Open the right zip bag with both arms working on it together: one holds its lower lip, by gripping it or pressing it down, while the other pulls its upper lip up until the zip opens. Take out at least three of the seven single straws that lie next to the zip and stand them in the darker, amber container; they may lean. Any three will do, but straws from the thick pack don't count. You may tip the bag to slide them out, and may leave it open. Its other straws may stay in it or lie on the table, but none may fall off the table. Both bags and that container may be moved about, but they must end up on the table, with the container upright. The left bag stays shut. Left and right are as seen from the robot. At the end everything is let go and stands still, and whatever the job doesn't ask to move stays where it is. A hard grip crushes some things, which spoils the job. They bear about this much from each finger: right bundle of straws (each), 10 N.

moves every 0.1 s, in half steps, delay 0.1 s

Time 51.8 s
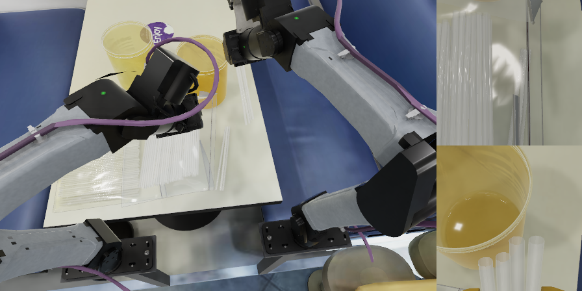C561 R506607372473567569594504534021 L483622333525578557595468502002

R440406570536470515500 L504496493500506494499
R447420560533474515500 L504496493500506494499
R446418562533474515500 L504496493500504494499
R446418565534472516500 L503496494500504494499
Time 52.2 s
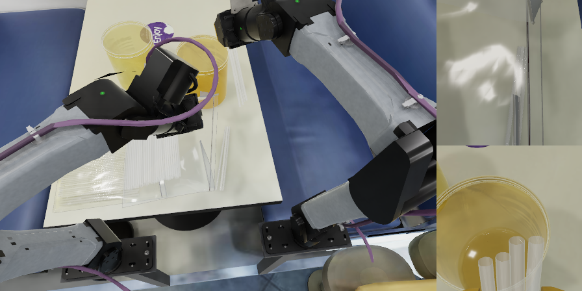C561 R501598377463560571590504543021 L483622332526579556595468501002

R438406573537468516500 L503496494501504496499
R449422559534474514500 L503496494503504494499
R445426563534476514500 L503496494501504493499
R440430570533478515500 L503496494500504494499
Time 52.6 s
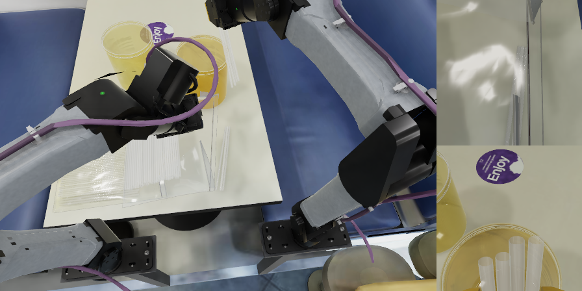C561 R495590383454552572586503552021 L483622332526579556595468501002

R436428578533480515500 L503496494501504496499
R434434583531484516500 L503496494503504494499
R435440582530488515500 L503496494501504496499
R436444580530488515500 L503496494501504496499
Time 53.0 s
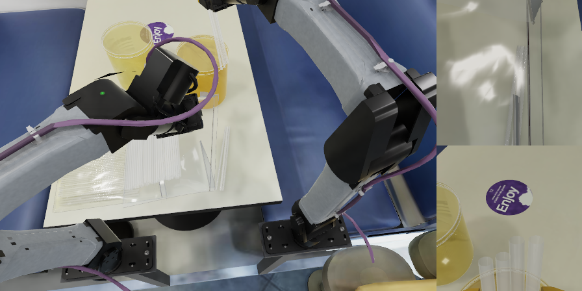C561 R489584393450545574583503555021 L484622332526579556595468501002

R449456562526490514500 L503496494501504496499
R450460552524490512500 L503494494503504494499
R453460546521490512500 L503494494503504494499
R451458550523492514500 L503496494501504496499
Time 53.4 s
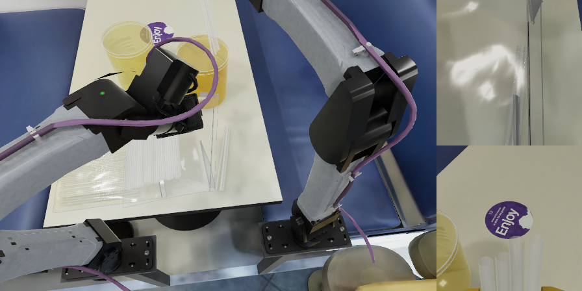C561 R484582399448541575583502556021 L483622332526579556595468501002

R457464547521492512500 L503496494501504496499
R461470543520492511500 L503496494501504496499
R464470540520494511500 L503496494501504496499
R464468540520494511500 L503496494501504496499
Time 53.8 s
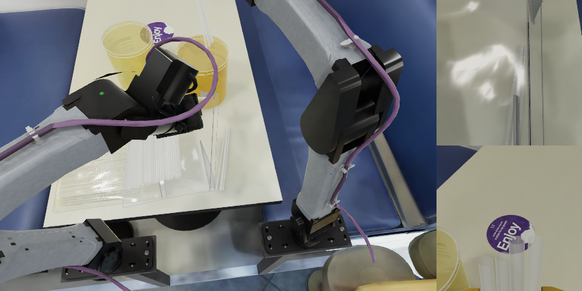C561 R482581403447539576582502557021 L483622332526579556595468501002

R464468537520494511500 L503496494501504496499
R465468539520494511500 L501498496
R468472536517494511500
R474474533517496511500
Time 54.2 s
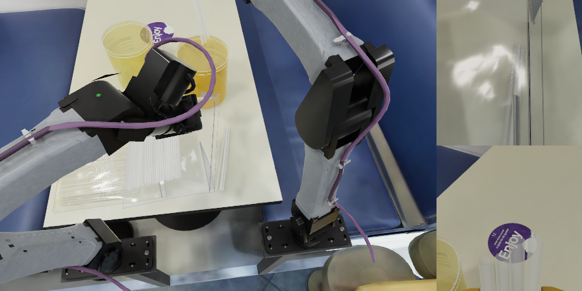C561 R479580405446537576582502557021 L483621331528578556594467500002

R476476527516496510500
R478478526516496510500
R478478526516496510500
R479478524516496510500 L501498504
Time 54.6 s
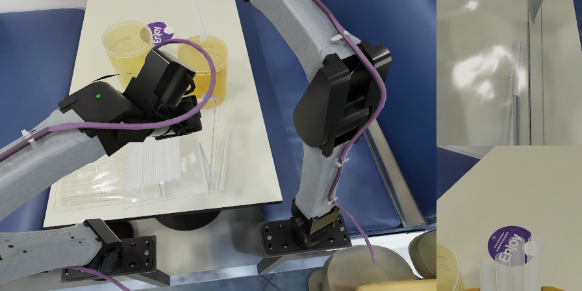C561 R479580406446537576582502557021 L483622331528578555594467499002

R479478524516496510500 L501496504
R478478526516496510500
R479478524516496510500
R479478524516496510500
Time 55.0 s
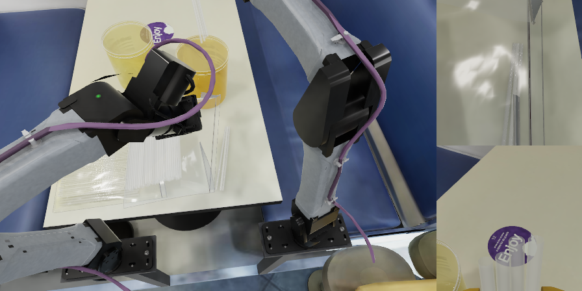C561 R479580406446537576582502557021 L484622332528578556594466499002

R479478524516496510500
R479478524516496510500
R479478524516496510500
R481478523514496508500
R483478517513496507500
R486474509511496508500
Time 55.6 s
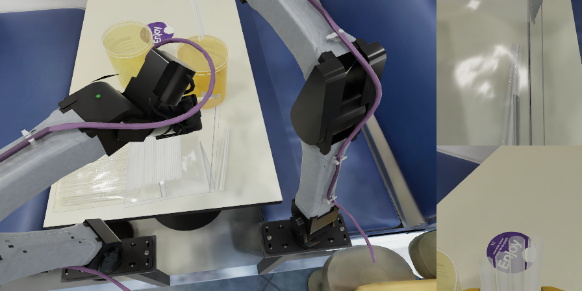C561 R478581408446535576582501557021 L484622332528578556594466499002

R490468504511496508500
R492468503511496508500
R492472503510496507500
R492472503510496507500
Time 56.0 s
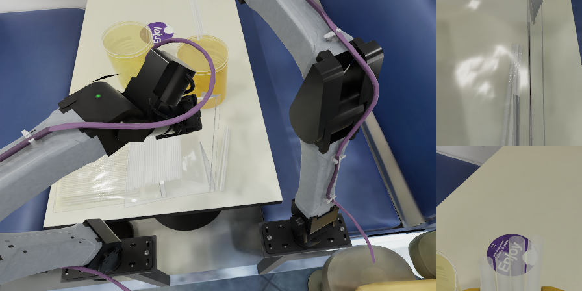C561 R477581408446534577582501558021 L484622332528578556594466499002

R492474503510496507500
R493474502510496507500
R493474502509496506500
R493474502509496506500
R493476502509496506500
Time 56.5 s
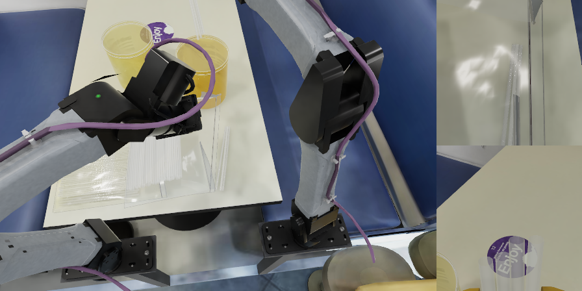C561 R477580408445533577582501558021 L484622332528578556594466499002

R493476502509496506500
R493478502509496506500
R493478502509496506500
R494508500507496504500
R496538499506496503500
R497564497
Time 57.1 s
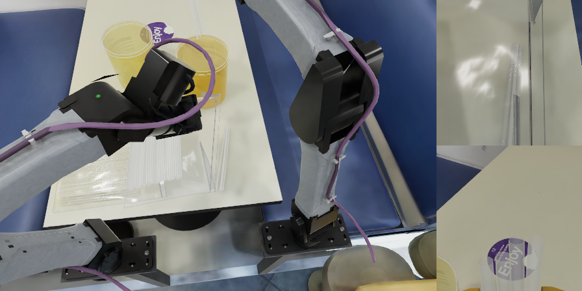C561 R477584409445534576582501558021 L484622332528578556594466499002

R501562490506496503500
R504532487513496507500
R504508487519496510500
R504502487521496510500
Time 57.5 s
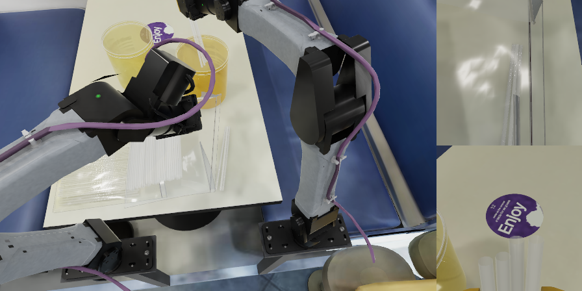C561 R477606409447543573582503558021 L484622332528578556594466499002

R504508487520498508500
R504516490517498508500
R503522491516498507500
R503524494517498505500
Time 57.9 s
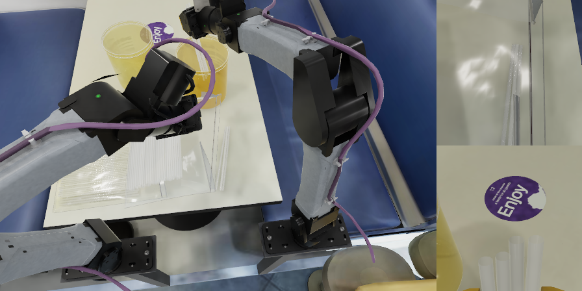C561 R478617407447544573582503558021 L484622332528578556594466499002

R501508496517498505500
R500508500514498505500
R497514503514498505500
R497532503511498503500
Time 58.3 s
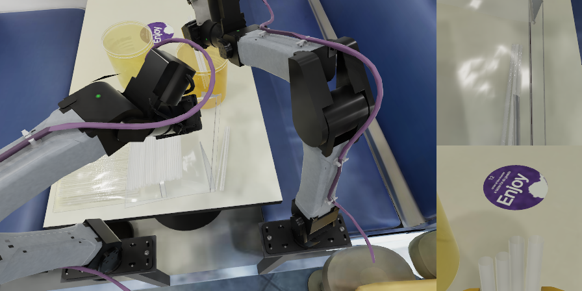C561 R478622406446541574582503558021 L484622332528578556594466499002

R499552501506498500500
R497542503
R499524501506498500500
R499506501507498501500
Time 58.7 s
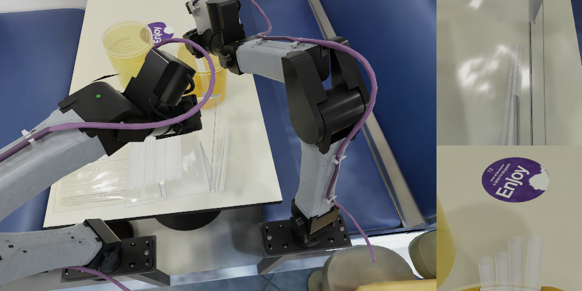C561 R478629406447542573582503558021 L484622332528578556594466499002

R499498501509498503500
R500500500507498501519
R500502500506498500519
R500506497506498500511
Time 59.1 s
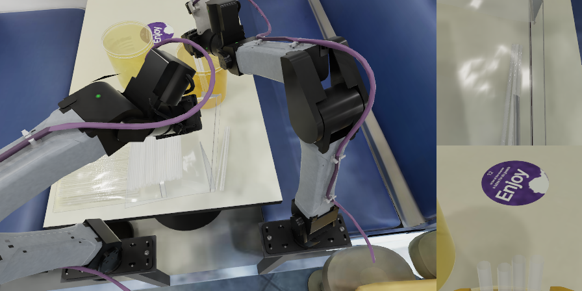C561 R478628407446541574582503558039 L484622332529578556594466499002

R500506497
R500506497
R500506497
R500504497
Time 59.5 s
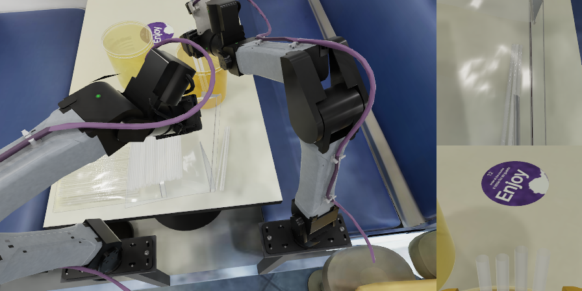C561 R478628407446540574582502558039 L484622332529578556594466499002

R500504500
R500468500
R501438499
R501412499
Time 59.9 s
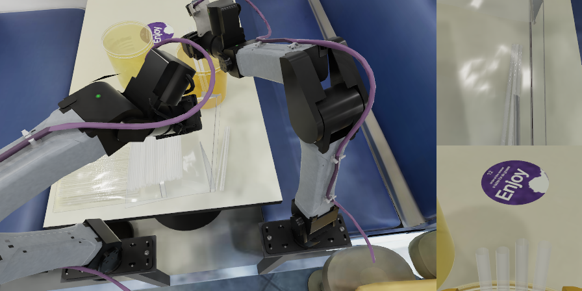C561 R478629406446540574582502558039 L484622332529578556594466499002

R507386496
R514372488
R519380483
R543402472499504499500 L524518501499500510499
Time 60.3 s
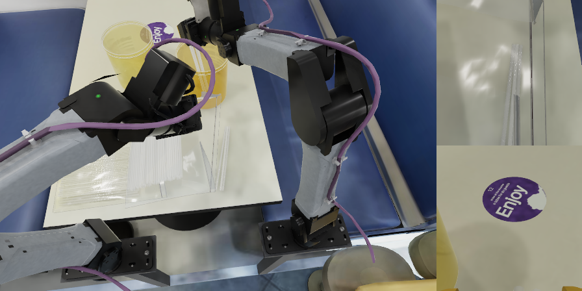C561 R478616407446538575581502558039 L484622332529578556594466499002

R566428466494512494500 L548536502499500521499
R576448468491516494500 L557544505501498528499
R591460469490522493500 L559556505501496534499
R600472466489524495500 L550556509503492534499
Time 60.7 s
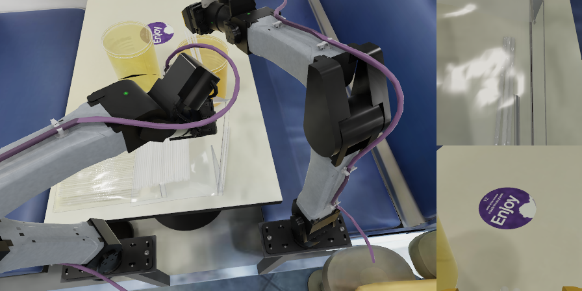C561 R484607404449539576583502555039 L493627331523581554597475496002

R607484464487526493500 L547550512506490534499
R612490461486530492500 L548550513506490534499
R612492461484530493500 L547550515505490535499
R610492461486530495500 L544548512505490535499
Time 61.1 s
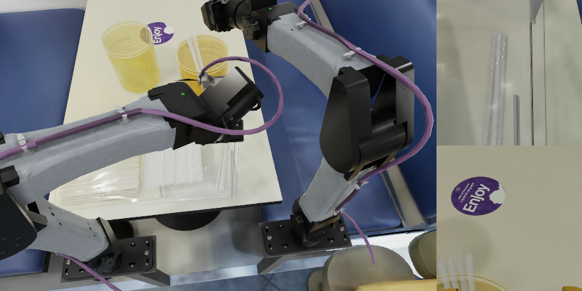C561 R498605401458544580589501546039 L504633333513582555599487496002

R611492460486530495500 L538546512503492531499
R611492457486530495500 L533546509502492527499
R608494457486530495500 L528544511500492525499
R580498463487524496500 L537548513499494524499
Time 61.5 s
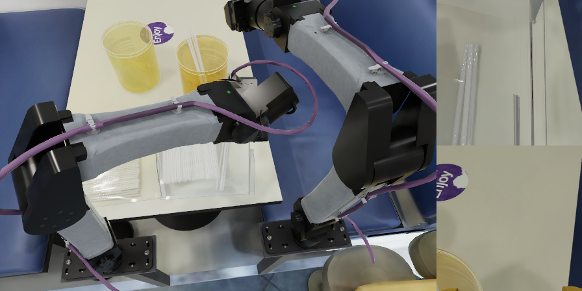C561 R513603398469547583594501535039 L514636337508582557600492497002

R550502471489516497500 L546554513499496524499
R526504475491510497500 L527552504499496524499
R522504480493508499500 L507560496499496521499
R521500481494508500500 L491564492500496520499
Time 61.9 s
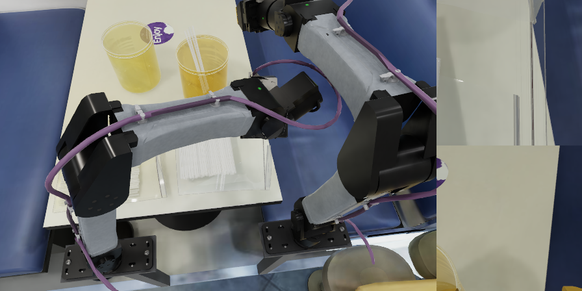C561 R516603396473549583595500531039 L523640340507582556600494497002

R521500481494508500500 L486572495500496517499
R521500481494508500500 L486588495500496517499
R521500481494508500500 L483584492499496518499
R521498481496508499500 L481568490499496518499
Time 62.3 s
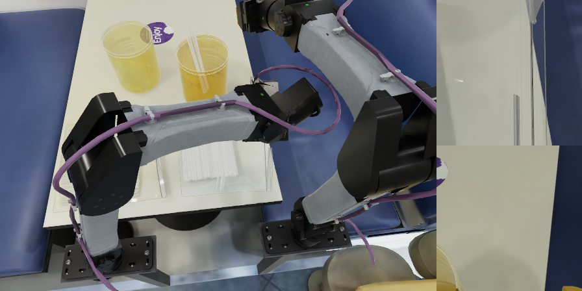C561 R516603396473550582595500531039 L524644341506581558600494498002

R521498481496508499500 L484556488496496516523
R518496484497506500500 L484556485495498517523
R518496487497506500500 L483556483495498517516
R517496488497506500500 L481556485495498517500
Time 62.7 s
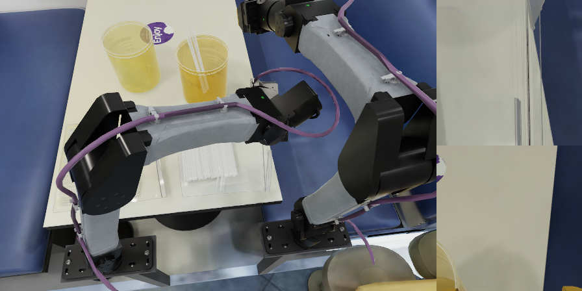C561 R517603396474551582595500530039 L524644342507581559600493498023

R517494488497506500500 L480556483493498519500
R517494488 L478558482493498519500
R515494490 L478558482493498519500
R515492490 L478558482493498519500
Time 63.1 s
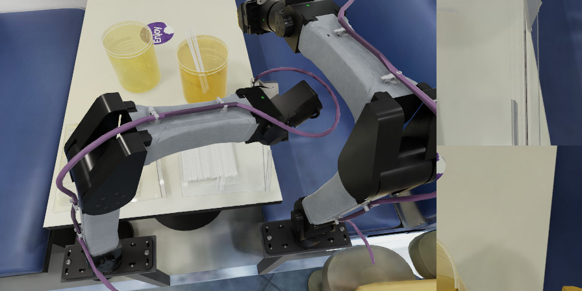C561 R517604395474551582595501530039 L524644342507580559600493498023

R515492490 L478536474493498519500
R515492490 L478512462493498519500
R515492490 L471492455493498519500
R515492490 L468474455493498519500
R514492491 L465466461496496516500
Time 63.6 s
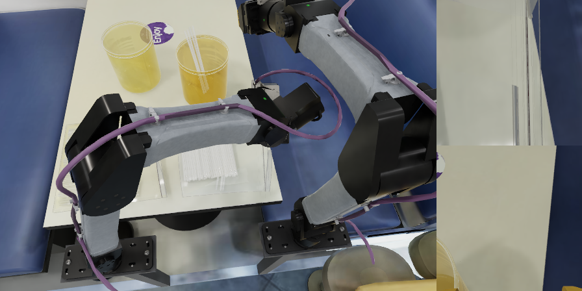C561 R518604395474552582596501529039 L524643339505582557600495497023

R510492493 L458462468497496514500
R506498497 L457466470499496513500
L457472472499496513500
L461480474499496513500
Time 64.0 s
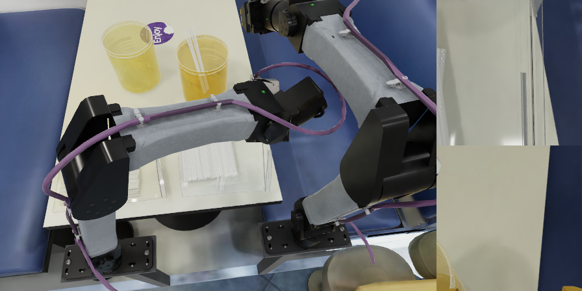C561 R519602394476551582596501528039 L522637337505582557600495498023

L464484477499496513500
L468486478499498513500
L468486478499498513500
L468484478499498513500
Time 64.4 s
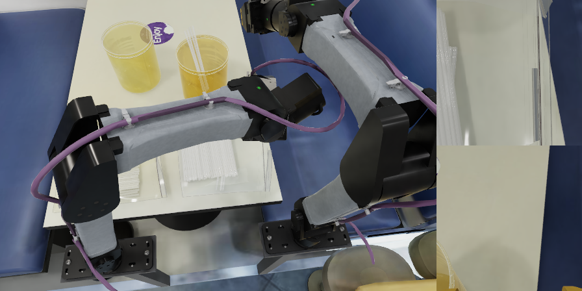C561 R519602394476551582596501528039 L520634336505582557600496498023

L470486479499498513500
L473490482499498513500
L476496482499498513500
L476502482499498513500
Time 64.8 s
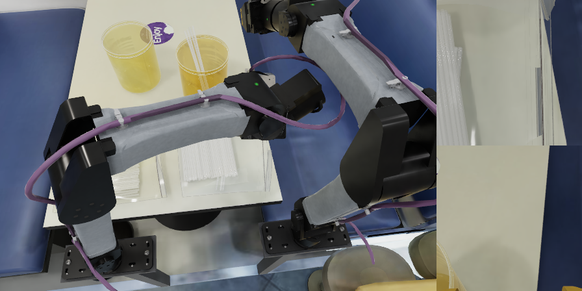C561 R519602394476551582596501528039 L519632336504582557600496498023

L477502483499498513500
L477502483500498511500
L477502483500498511500
L477502483500498511500
L477502483500498511500
L477504483500498511500
L479504485500498511500
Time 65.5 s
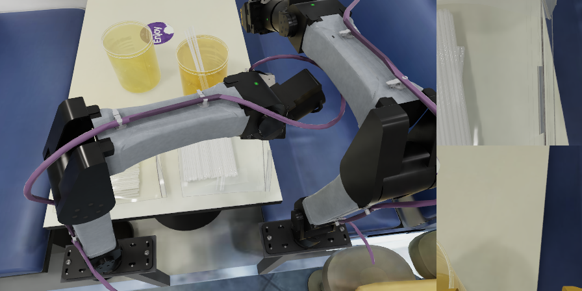C561 R519603394476551582596501528039 L519632335504582557600497498023

L483506489499498510500
L484510493499498510500
L486510495499498507500
L489510495499498507500
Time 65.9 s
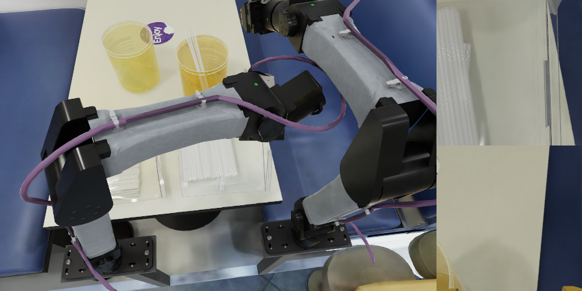C561 R519603394476551582596501528039 L518631334503582557600498498023

L489510495499498507500
L489510495499498507500
L489508495500498506500
L489508495500498506500
L490508496500498506500
L490510496500498506500
L490510496499498507500
L491510494499498507500
L491510494499498507500
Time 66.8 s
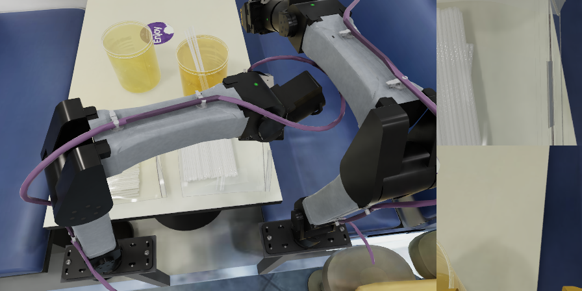C561 R519603394476551582596501528039 L517631334502582557600499499023

L493508496
L494508497
L496508496
L496508496
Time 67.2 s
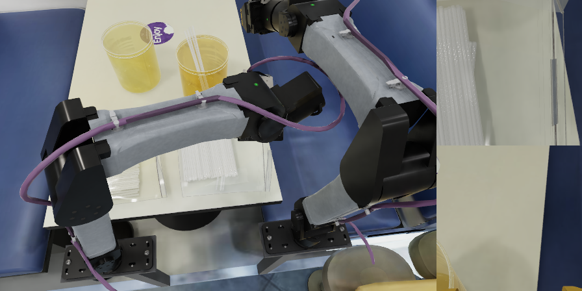C561 R519603394476551582596501528039 L517631334501582557600499499023

L497508497
L497508497
L496508499
L496508499
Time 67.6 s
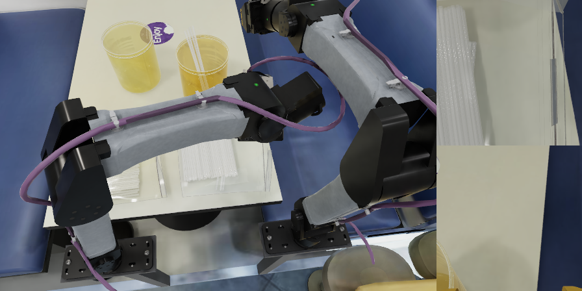C561 R519603394476551582596501528039 L517631334501582557600499499023

L497508497
L497508497
L496508499
L496508499
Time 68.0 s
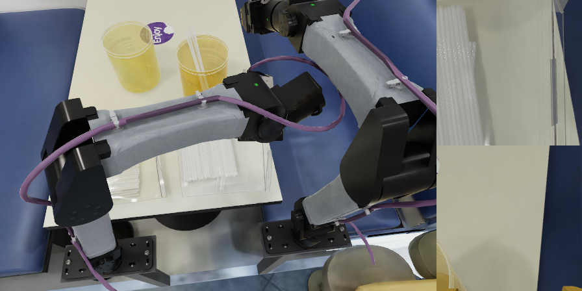C561 R519603394476551582596501528039 L517631334501582557600499499023

L496508499
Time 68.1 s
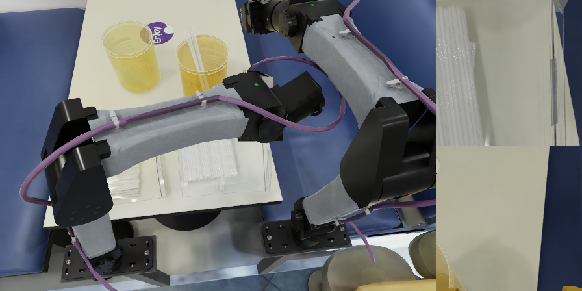C561 R519603394476551582596501528039 L517631334501582557600499499023

done
